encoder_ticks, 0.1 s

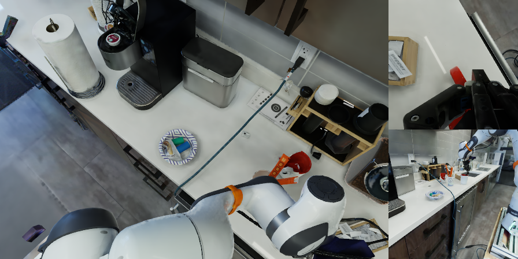R joints -15 23 -18 -97 -19 125 -83, 548 -420 133, -12 -38 -91, -89 46 -7, 3. Camera 323 -171 944, 34 30 -89, 67 -75 0
1879,2314,1841,941,1828,3473,1104,3

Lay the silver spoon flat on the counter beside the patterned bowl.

1877,2291,1842,975,1832,3418,1081,0
